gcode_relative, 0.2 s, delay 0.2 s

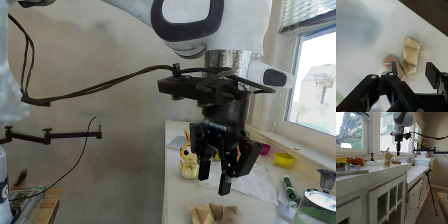R 492 -296 84, -2 2 -100, -27 96 2, 48. Camera 308 -579 248, 30 94 -14, 95 -29 8

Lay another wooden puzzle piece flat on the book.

G91 G1 X-0.4 Y0.2 Z-0.1 A0.1 B0.0 C-0.1 S47.6
